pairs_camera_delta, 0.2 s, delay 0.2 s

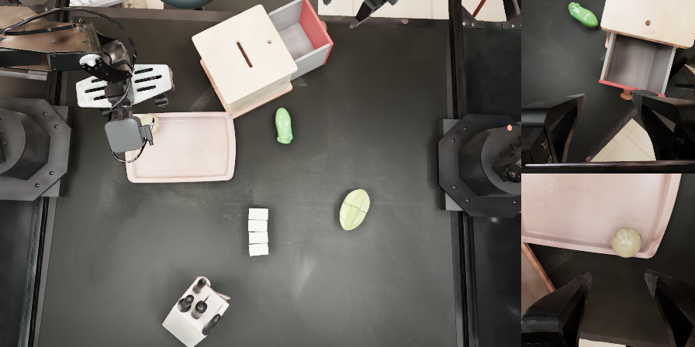R -212 -124 688, 4 20 98, -98 21 0, 53. L 142 -282 646, -26 39 88, -66 -74 13, 52. Camera 766, 1 -14 -99

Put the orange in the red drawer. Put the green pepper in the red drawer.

R: position x=-15 y=+17 z=+18 rotation rx=+4.0 ry=-0.3 rz=+13.7 | L: position x=-47 y=+95 z=-29 rotation rx=+24.4 ry=+12.8 rz=-32.0 grip=+1
